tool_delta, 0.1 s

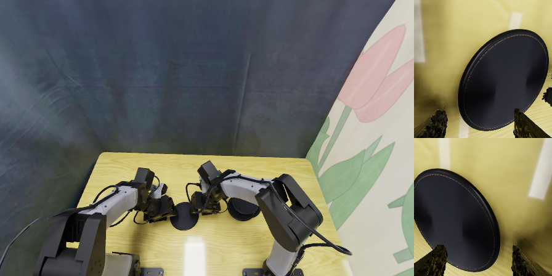R -30 790 337, -47 88 -7, 87 48 10, 54. L -132 785 322, 49 87 7, 86 -50 13, 54. Camera 816, 1 74 68, 100 -1 0

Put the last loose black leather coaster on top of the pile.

R499498504501500498501 L500499505500499501499
